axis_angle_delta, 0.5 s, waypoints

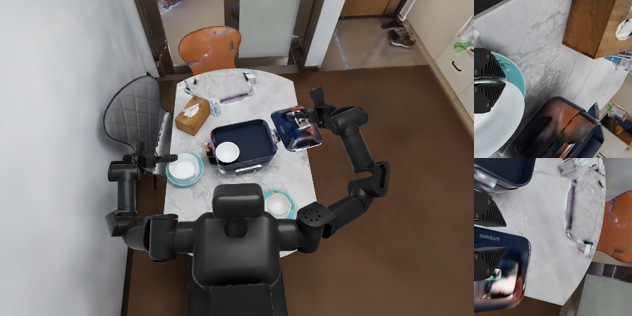R 629 -345 271, 65 29 -71, 42 -91 0, 27. L 514 309 63, 38 -78 -50, -62 -62 49, 6. Camera -187 13 1293, 49 -3 -87, -4 -100 1

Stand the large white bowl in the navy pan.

right position: 0.0 0.0 0.0; gripper: 2.7
left position: 0.0 0.0 5.9; gripper: 0.0
